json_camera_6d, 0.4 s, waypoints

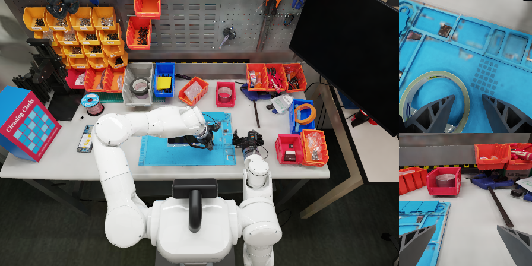R 226 -5 1213, -2 -61 79, 100 1 3, 79. L 49 47 1218, 30 34 89, 39 81 -44, 34. Camera 1087, 1 -53 -85
{"right": {"position": [0.226, -0.005, 1.213], "rotation": [0.032, -0.792, -0.609, 0.999, 0.014, 0.035], "gripper": 0.079}, "left": {"position": [0.049, 0.047, 1.218], "rotation": [0.872, -0.477, -0.112, 0.387, 0.812, -0.437], "gripper": 0.034}}

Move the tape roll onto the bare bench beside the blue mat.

{"right": {"position": [0.226, -0.005, 1.213], "rotation": [0.032, -0.792, -0.609, 0.999, 0.014, 0.035], "gripper": 0.079}, "left": {"position": [0.046, 0.049, 1.222], "rotation": [0.877, -0.468, -0.107, 0.384, 0.817, -0.431], "gripper": 0.033}}
